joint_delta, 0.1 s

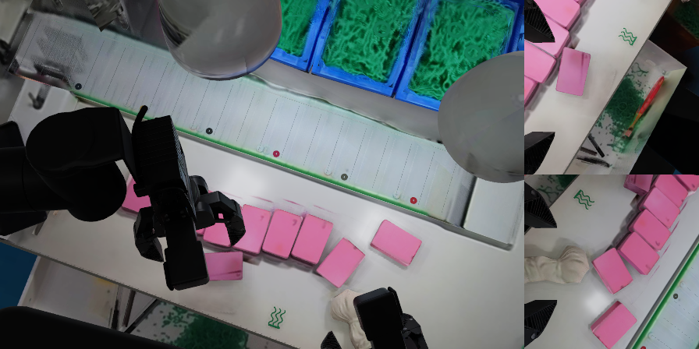R joints 42 -52 -9 -153 -54 71 -14, 208 -222 57, 31 24 -92, 61 -79 0, 83. L joints -33 39 -66 -121 -31 12 -91, 234 40 63, -27 -17 -95, -53 85 0, 99. Camera 173 -80 998, 20 7 -98, 33 -94 0

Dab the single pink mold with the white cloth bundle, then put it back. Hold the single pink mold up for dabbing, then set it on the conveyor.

R496472524516487468480499 L451478438532509469514499
